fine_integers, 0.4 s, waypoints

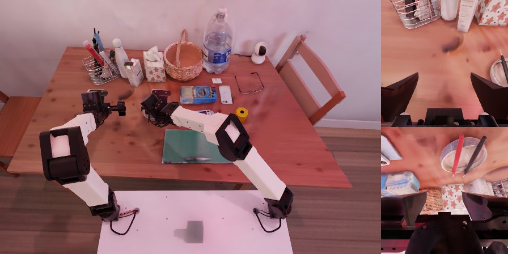R 441 134 100, 77 9 -64, -2 99 12, 63. L 427 360 106, 74 1 -68, 2 -100 0, 86. Camera -165 32 923, 51 -2 -86, -1 -100 2
44066,13419,9960,420,22646,1403,6296,42736,35986,10645,-28714,-303,-12599,8648

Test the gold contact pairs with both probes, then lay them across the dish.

43267,12701,11279,489,22631,1505,6760,42751,35964,10644,-28715,-296,-12599,8780
